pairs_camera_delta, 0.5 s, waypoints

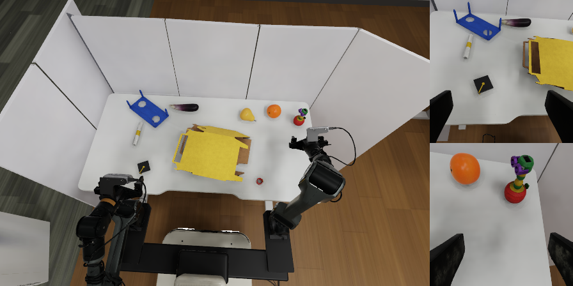R 424 -25 1062, 8 -41 91, 99 -7 -11, 91. L -323 133 823, 10 -47 88, 100 4 -9, 100. Camera 1067, 1 -46 -89

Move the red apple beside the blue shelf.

R: position x=+73 y=-79 z=+107 rotation rx=+14.7 ry=-24.7 rz=-22.2 grip=-12
